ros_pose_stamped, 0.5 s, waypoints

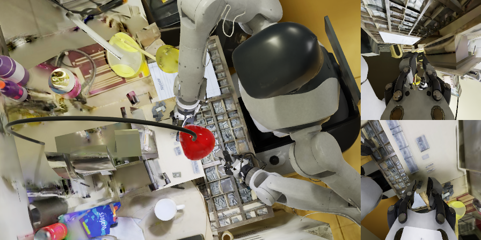R 338 -11 156, 23 33 -91, 90 -42 7, 27. L 222 148 63, 45 -67 -59, 88 45 16, 11. Camera 419 219 1805, -5 -15 -99, -95 32 0
right_pose: {position: {x: 0.3381, y: -0.0107, z: 0.1559}, orientation: {x: -0.821, y: -0.532, z: -0.192, w: 0.080}}
right_gripper: {position: 0.0272}
left_pose: {position: {x: 0.2220, y: 0.1478, z: 0.0630}, orientation: {x: 0.495, y: 0.743, z: -0.171, w: 0.418}}
left_gripper: {position: 0.0106}

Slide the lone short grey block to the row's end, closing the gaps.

right_pose: {position: {x: 0.3352, y: -0.0197, z: 0.1594}, orientation: {x: -0.646, y: -0.745, z: -0.122, w: 0.112}}
right_gripper: {position: 0.0337}
left_pose: {position: {x: 0.2220, y: 0.1478, z: 0.0630}, orientation: {x: 0.495, y: 0.743, z: -0.170, w: 0.417}}
left_gripper: {position: 0.0100}
